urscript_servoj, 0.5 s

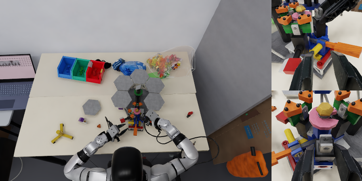R joints -51 -72 46 -10 69 24 19, 336 -82 115, 50 71 -49, 82 -57 1, 26. L joints -21 56 -25 -35 -49 24 -11, 269 24 117, 55 -80 -25, -83 -55 -7, 23. Camera -16 -21 1102, 47 -2 -88, -1 -100 1
servoj([-0.8961, -1.2564, 0.8000, -0.1665, 1.2003, 0.4274, 0.3369]) # right
rq_move(174) # right
servoj([-0.3709, 0.9790, -0.4317, -0.6172, -0.8586, 0.4228, -0.1959]) # left
rq_move(182) # left

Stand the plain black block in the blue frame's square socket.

servoj([-0.8808, -1.2373, 0.8161, -0.1563, 1.1779, 0.4115, 0.3293]) # right
rq_move(255) # right
